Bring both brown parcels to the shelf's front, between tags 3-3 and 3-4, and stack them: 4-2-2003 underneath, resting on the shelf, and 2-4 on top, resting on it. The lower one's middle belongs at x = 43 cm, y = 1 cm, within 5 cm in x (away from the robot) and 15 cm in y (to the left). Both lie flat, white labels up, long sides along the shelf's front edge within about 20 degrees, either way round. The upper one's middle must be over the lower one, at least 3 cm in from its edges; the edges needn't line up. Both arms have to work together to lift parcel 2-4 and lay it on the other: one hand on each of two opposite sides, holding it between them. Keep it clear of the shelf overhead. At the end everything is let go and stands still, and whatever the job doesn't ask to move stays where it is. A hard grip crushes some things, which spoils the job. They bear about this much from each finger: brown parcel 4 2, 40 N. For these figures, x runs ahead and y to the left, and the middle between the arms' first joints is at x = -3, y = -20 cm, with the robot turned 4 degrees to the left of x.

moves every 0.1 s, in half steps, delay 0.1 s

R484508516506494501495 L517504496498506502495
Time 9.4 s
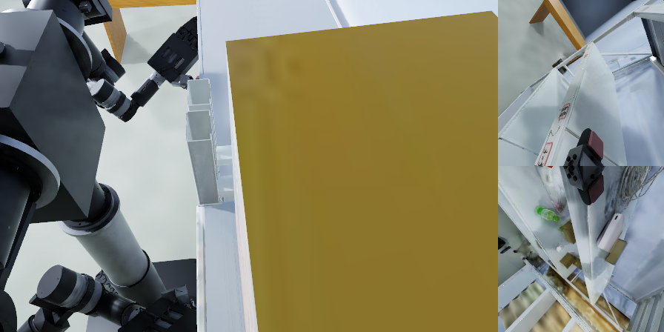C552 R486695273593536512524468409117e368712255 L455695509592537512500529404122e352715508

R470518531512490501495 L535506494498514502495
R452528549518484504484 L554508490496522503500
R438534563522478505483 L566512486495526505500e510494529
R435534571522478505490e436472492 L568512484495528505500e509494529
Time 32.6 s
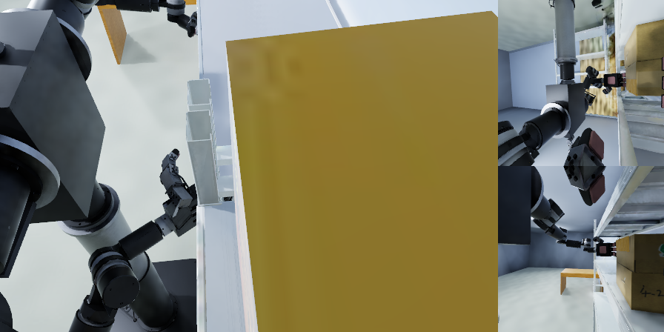C552 R461670388519425563531565569114e410716258 L455672511508420441467442574117e355661576

hold
hold
hold
hold
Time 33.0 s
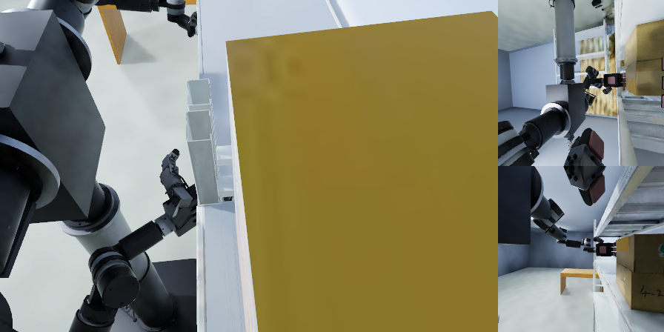C552 R461670388519425563531565569114e410716258 L455672511508420441467442574117e355661576

hold
hold
hold
hold
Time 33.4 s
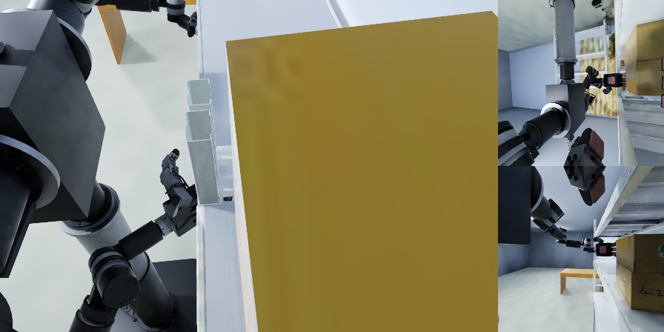C552 R461670388519425563531565569114e410716258 L455672511508420441467442574117e355661576

done
